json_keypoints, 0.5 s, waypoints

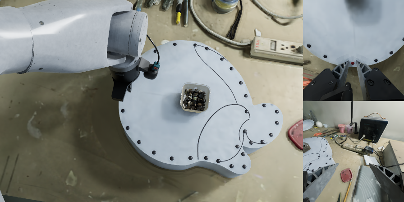R 354 -414 210, 77 27 -58, 35 -94 4, 82. L 394 114 108, 0 0 -100, -100 5 0, 20. Camera 118 4 852, 31 5 -95, 16 -99 0
{"right": {"points": [262.3, -446.2, 280.0, 336.5, -366.4, 208.3, 372.4, -462.0, 211.9]}, "left": {"points": [393.7, 114.6, 228.4, 374.1, 115.3, 108.4, 413.6, 113.4, 108.5]}}

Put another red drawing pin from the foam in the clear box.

{"left": {"points": [393.8, 114.3, 242.4, 383.9, 114.9, 122.4, 403.8, 113.8, 122.4]}}
